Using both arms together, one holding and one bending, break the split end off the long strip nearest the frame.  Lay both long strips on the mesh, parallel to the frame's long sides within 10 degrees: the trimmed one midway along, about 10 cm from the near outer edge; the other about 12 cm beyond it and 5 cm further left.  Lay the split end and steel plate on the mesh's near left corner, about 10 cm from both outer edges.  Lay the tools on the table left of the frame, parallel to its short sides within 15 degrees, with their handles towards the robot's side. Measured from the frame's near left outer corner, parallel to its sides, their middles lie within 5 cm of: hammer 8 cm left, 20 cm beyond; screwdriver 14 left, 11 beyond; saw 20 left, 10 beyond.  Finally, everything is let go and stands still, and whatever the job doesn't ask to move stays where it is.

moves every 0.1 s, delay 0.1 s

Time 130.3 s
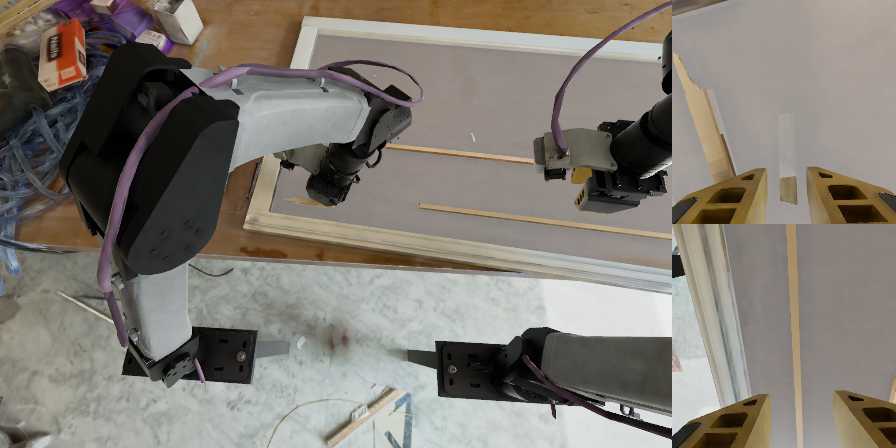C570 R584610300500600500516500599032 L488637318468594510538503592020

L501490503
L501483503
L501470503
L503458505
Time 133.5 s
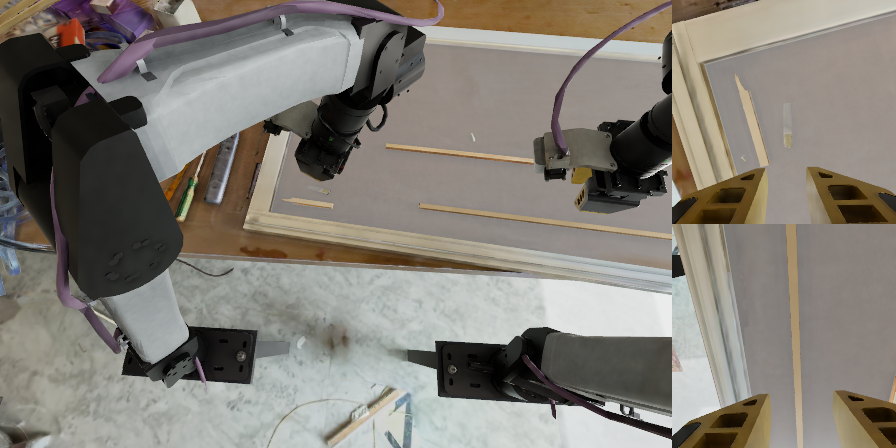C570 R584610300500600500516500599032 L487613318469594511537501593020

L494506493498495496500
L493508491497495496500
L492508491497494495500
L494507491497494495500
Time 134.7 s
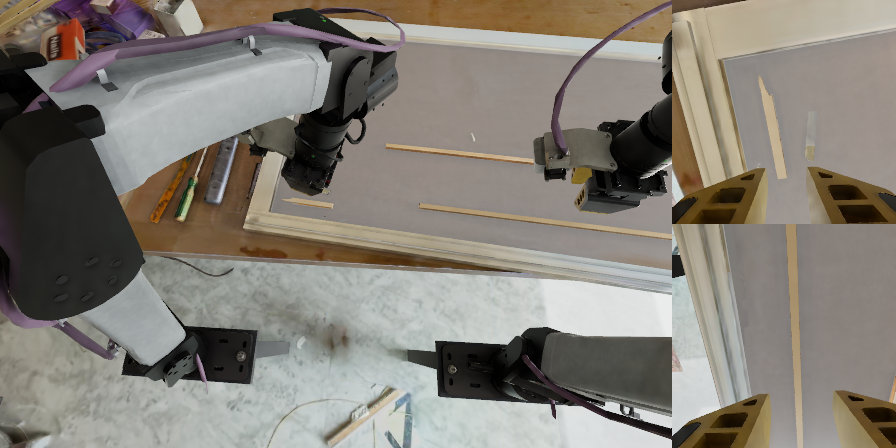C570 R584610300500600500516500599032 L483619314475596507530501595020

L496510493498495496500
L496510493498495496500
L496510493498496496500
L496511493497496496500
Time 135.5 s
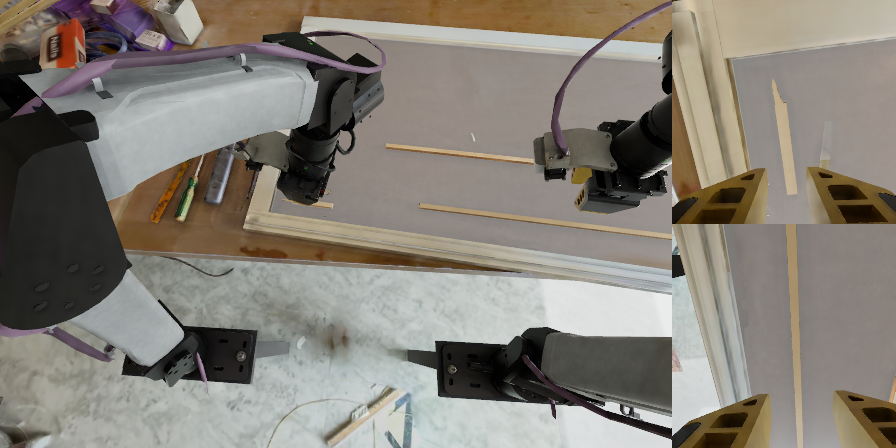C570 R584610300500600500516500599032 L481623312478597505526501597020

L499512496498498498500
L499513496498498498500
L499514495497498498500
L499514495497498498500
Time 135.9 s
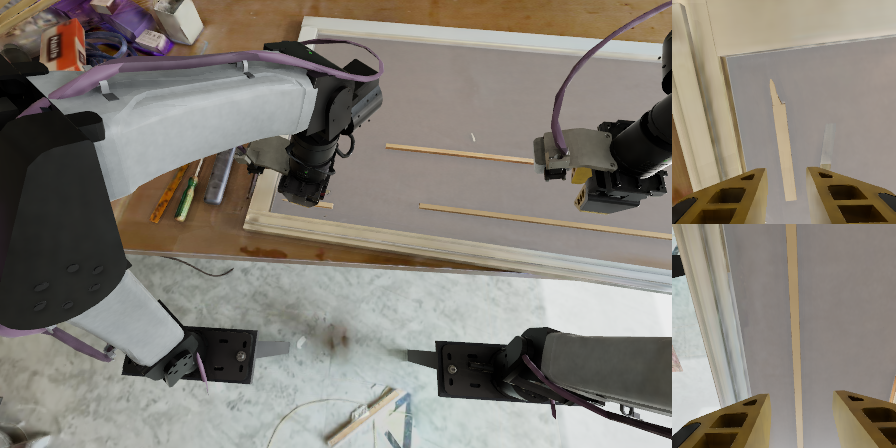C570 R584610300500600500516500599032 L481626312479598506526499597020

L499515495497498499500
L498516495497498499500
L498517495496498499500
L498518495496498500500
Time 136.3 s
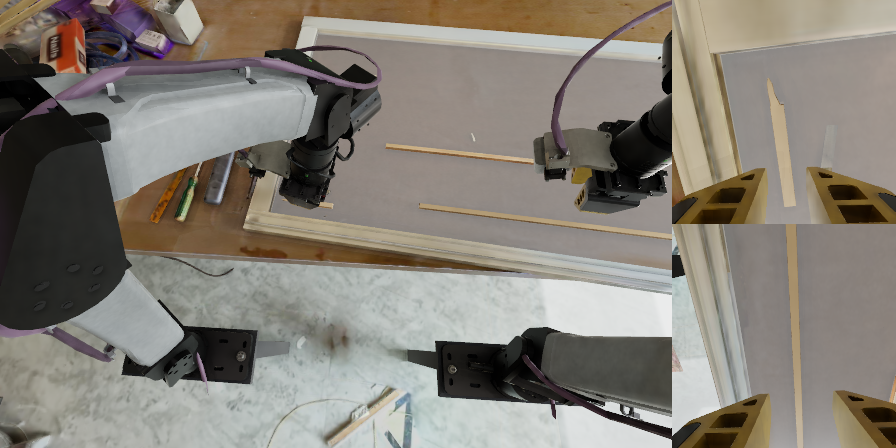C570 R584610300500600500516500599032 L481628312480598507526498597020

L498517495496498500500
L497519494496498500500
L496521493495498501500
L496522493495498501500
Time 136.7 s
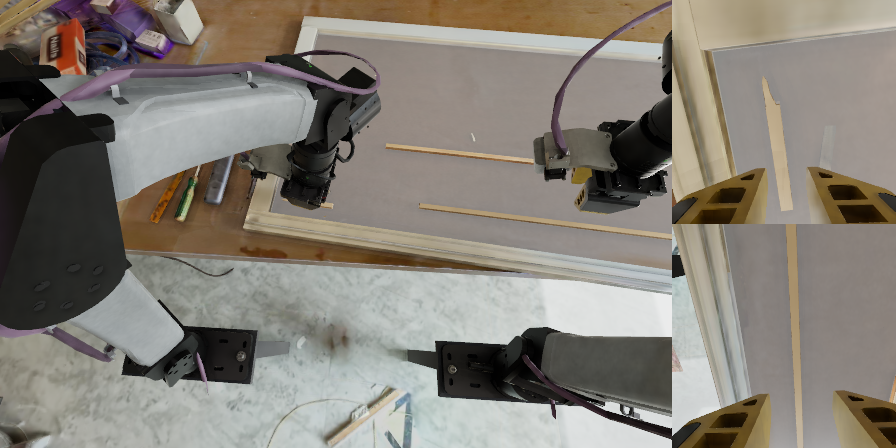C570 R584610300500600500516500599032 L482629312481598508525497597020

L497522494495498501500
L497522493495498501500
L496522493495498501500
L496523493495498501500
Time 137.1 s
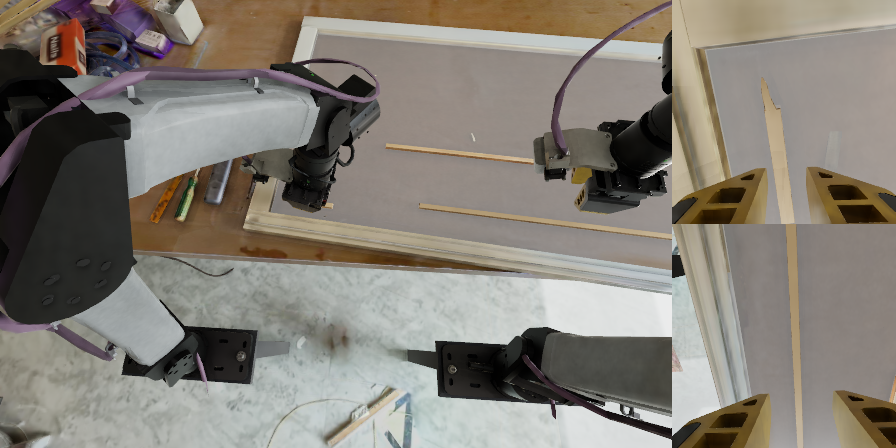C570 R584610300500600500516500599032 L482632313481598508525497597020

L496520493495498501500
L497517493495498501500
L496514493495498501500
L496513493495498501500
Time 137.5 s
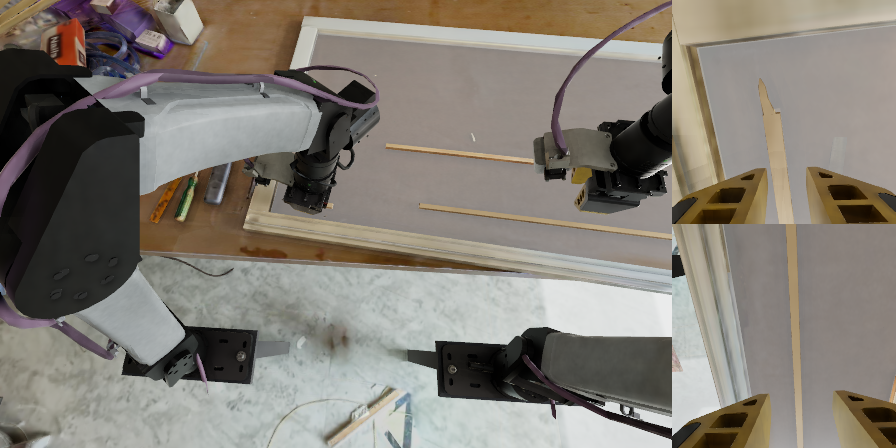C570 R584610300500600500516500599032 L482634313481598508525497597020

L496513492495499501500
L496513492495499501500
L496512493495499501500
L497507495497499500500
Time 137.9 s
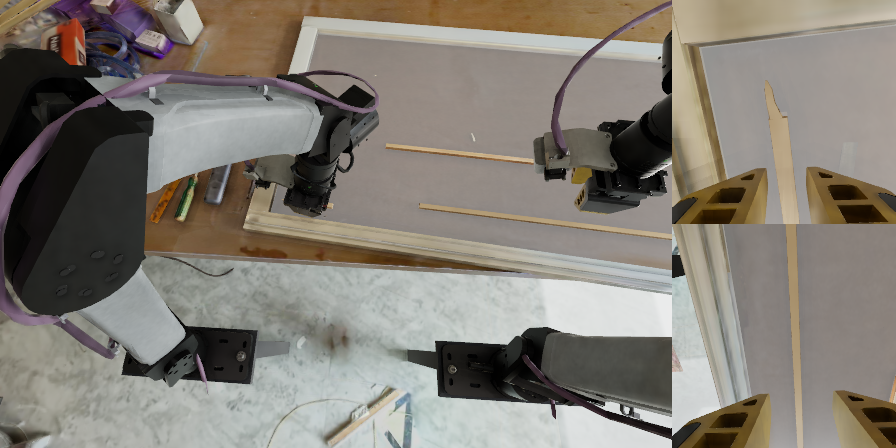C570 R584610300500600500516500599032 L481636311479598505525501597020

L499503498
hold
hold
hold
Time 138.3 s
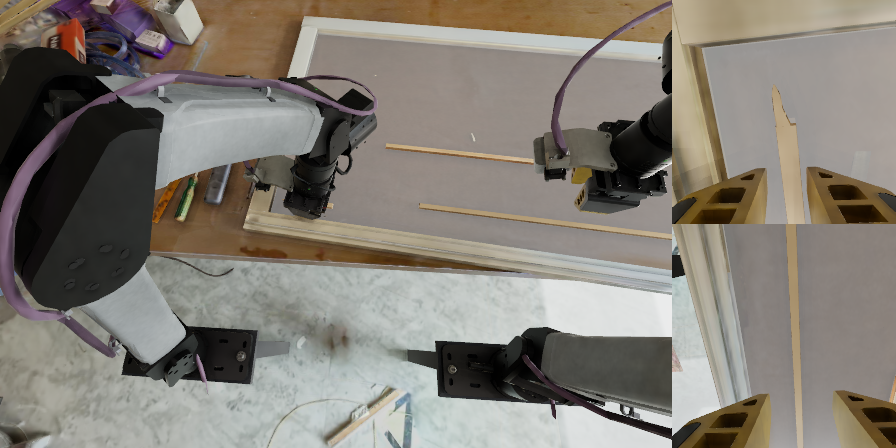C570 R584610300500600500516500599032 L481637311480598504524501597020

L499500499499500500480
L499499499499500500480
L499496501500501500493
L499493502499502500493
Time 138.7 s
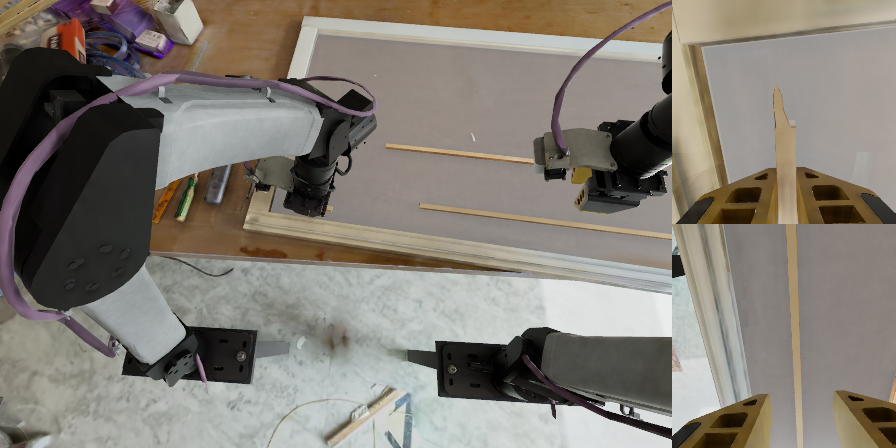C570 R584610300500600500516500599032 L481637311480598504524501597008

L500493505499505500493
L500493508500506500493
L500492511500508501493
L501492513501508501493
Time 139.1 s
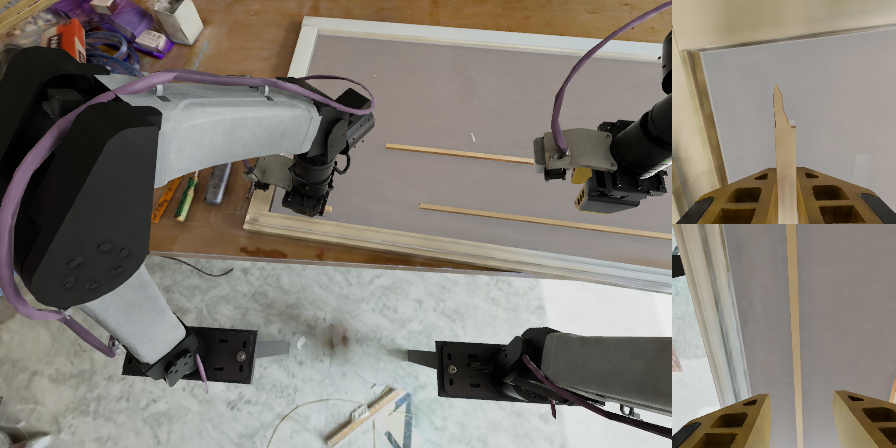C570 R584610300500600500516500599032 L480637311481598503527502596008

L503495513501508501493
L502499511501507501493
L501500509501505501493
L502498509502504501493
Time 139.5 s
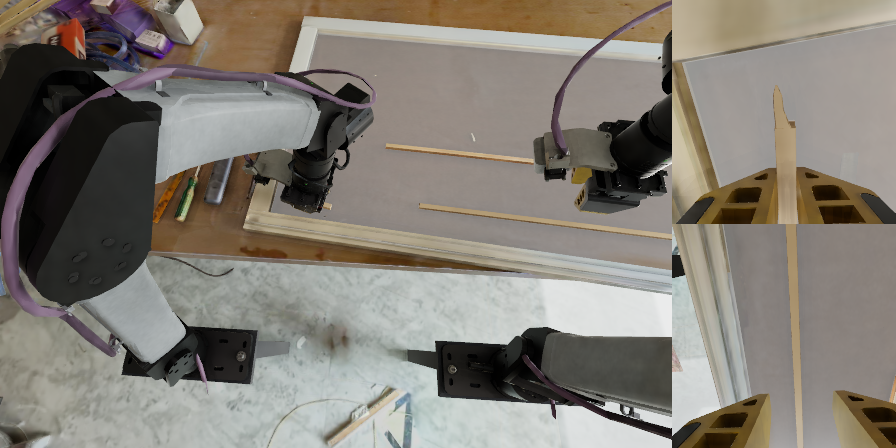C570 R584610300500600500516500599032 L480637313481598503531503595008

L503497509502503500493
L503497509502503500493
L503497509502502500493
L503497509502502500493
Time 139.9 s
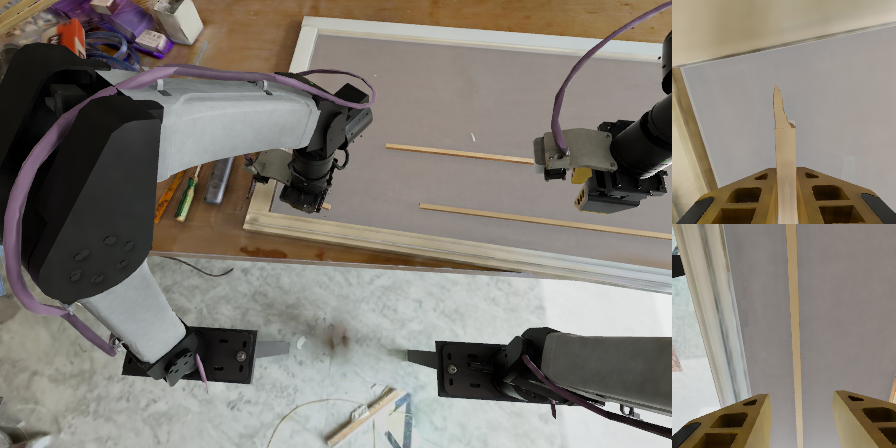C570 R584610300500600500516500599032 L480637313481598503532504595008

L503497508502502500493
L501497505
L500498503
L499499502
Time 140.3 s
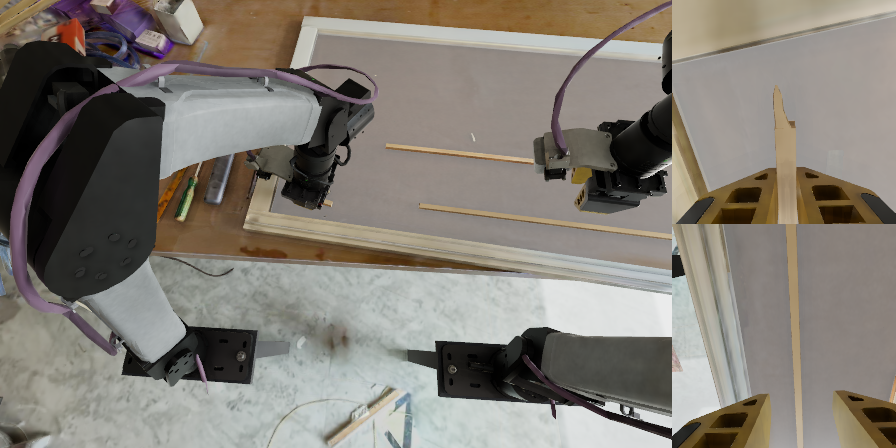C570 R584610300500600500516500599032 L481637314481598504534502594008

hold
L500499501501500501514
L500500501501500500509
L500500500501499500506
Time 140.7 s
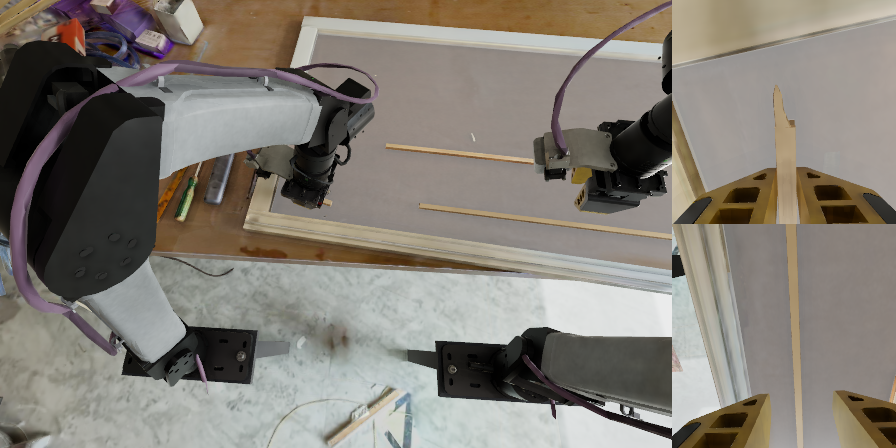C570 R584610300500600500516500599032 L481636315480598505534502594018

hold
hold
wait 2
L500492499
L500484499
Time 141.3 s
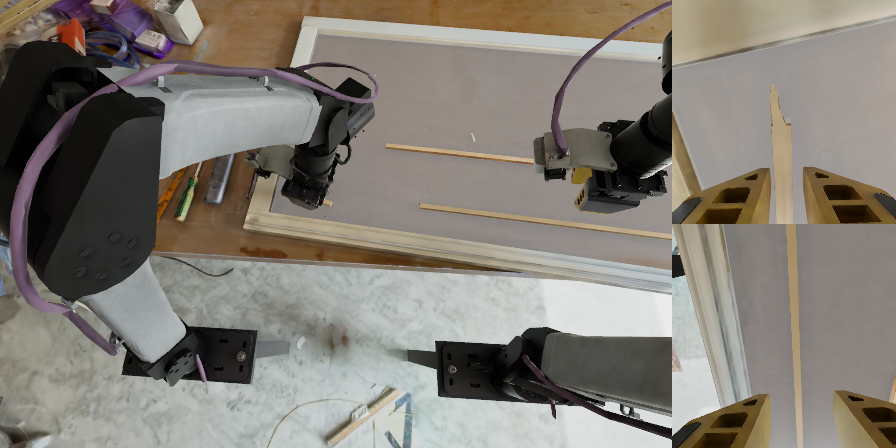C570 R584610300500600500516500599032 L481636315481598506534501594016

L500470499
L500458499
L499446498
L497440495
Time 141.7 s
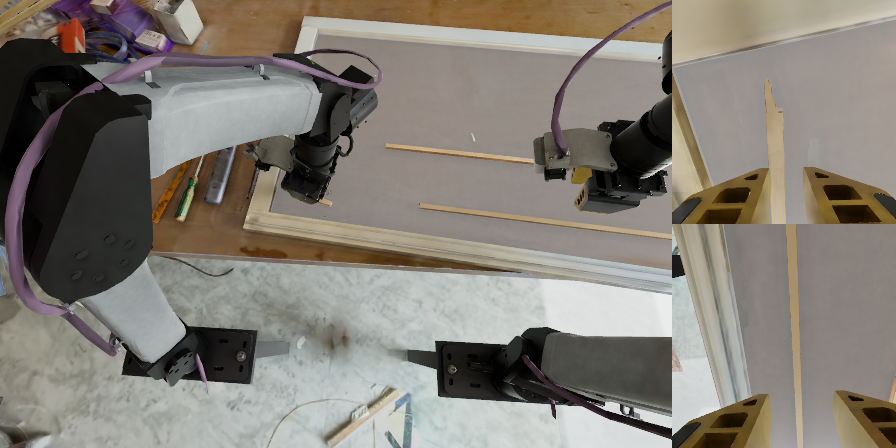C570 R584610300500600500516500599032 L482629317481598506534500594016

L495444493
L493451490497500502500
L491468489496500503500
L492481489497500503500
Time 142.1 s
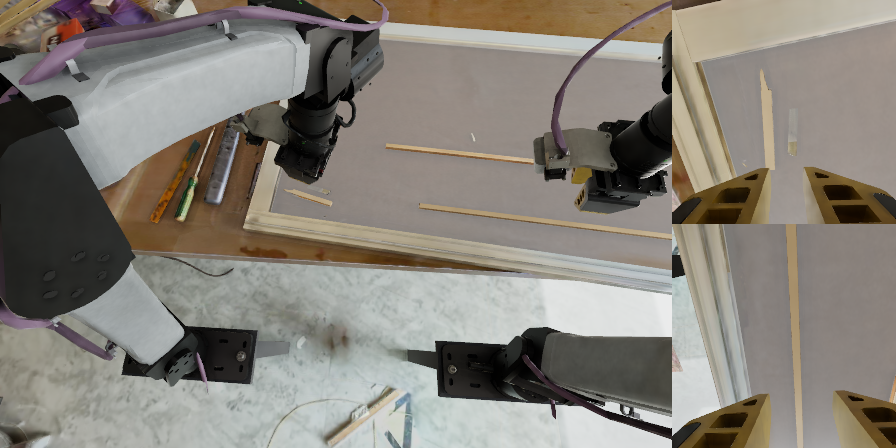C570 R584610300500600500516500599032 L483614318482598507534499594016

L492489490497500502500
L494491492
L496491495
L497491496
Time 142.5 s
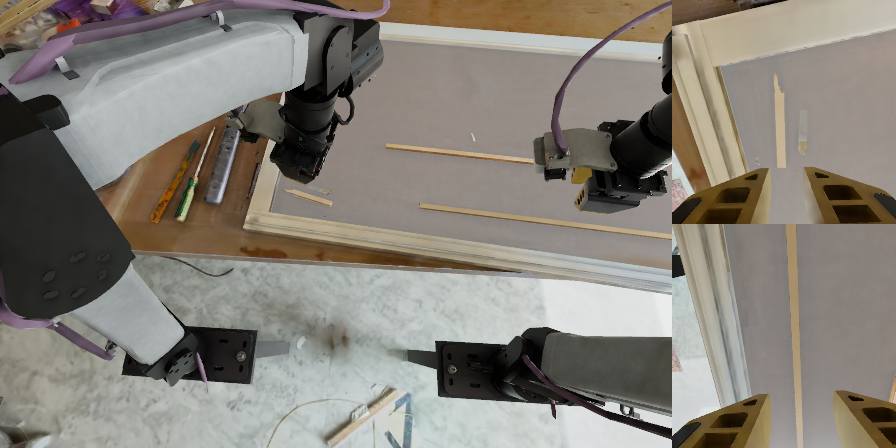C570 R584610300500600500516500599032 L481614316480598505533502594016

L498492497
L499493498
L500495500
L501498500
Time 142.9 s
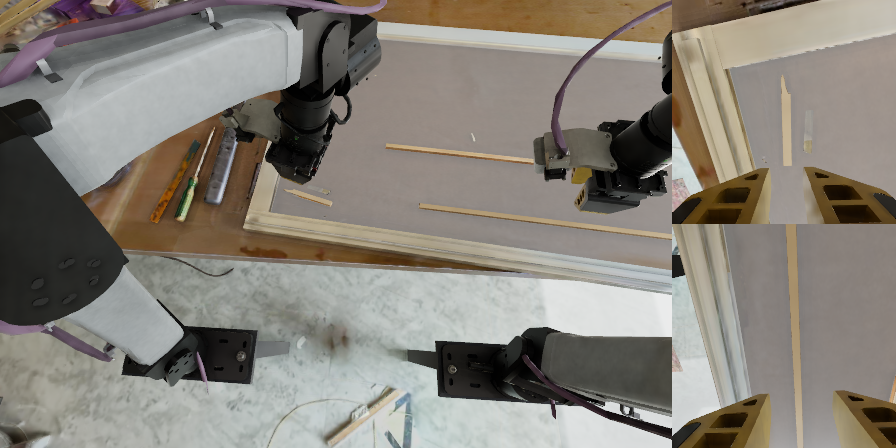C570 R584610300500600500516500599032 L481612315480598505534502594016

hold
hold
hold
hold
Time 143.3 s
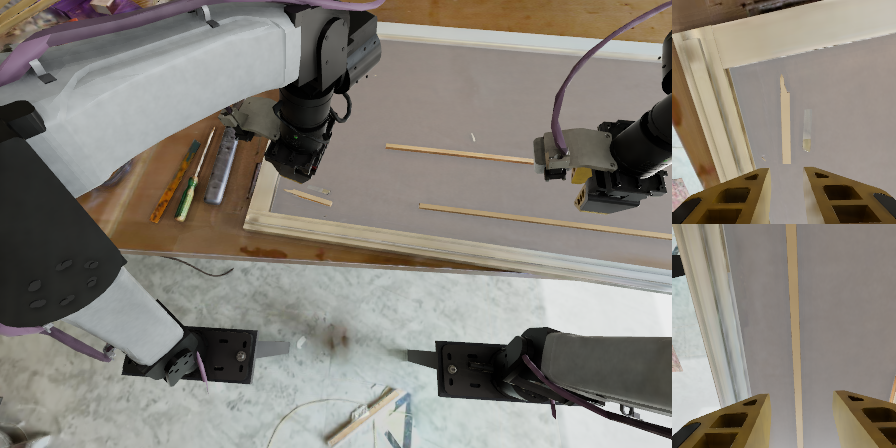C570 R584610300500600500516500599032 L481611315480598505534502594016

hold
hold
hold
hold
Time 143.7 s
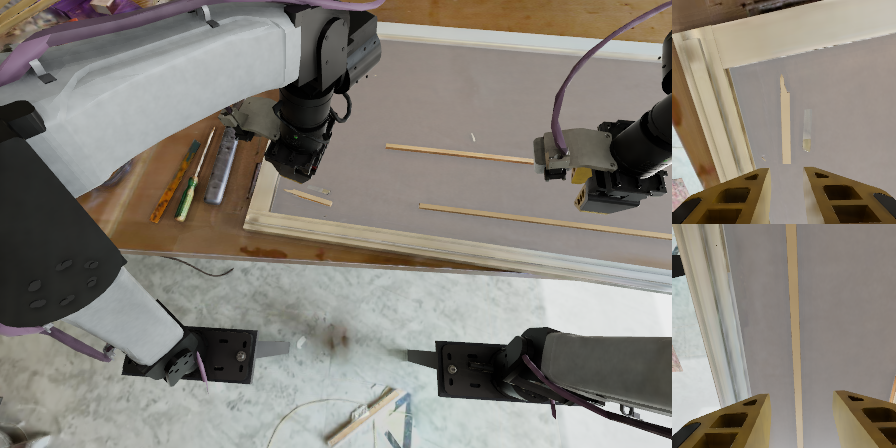C570 R584610300500600500516500599032 L481611315480598505534502594016

hold
hold
hold
hold
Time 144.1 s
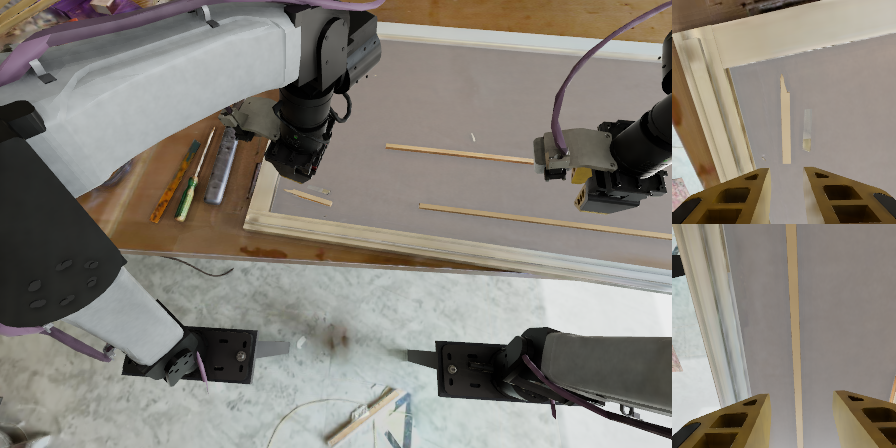C570 R584610300500600500516500599032 L481611315480598505533502594016

hold
hold
hold
hold
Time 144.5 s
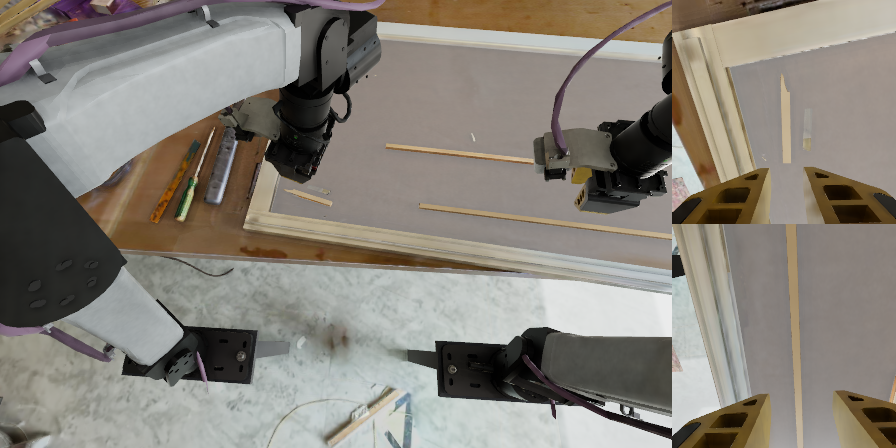C570 R584610300500600500516500599032 L481611315480598505533502594016

done
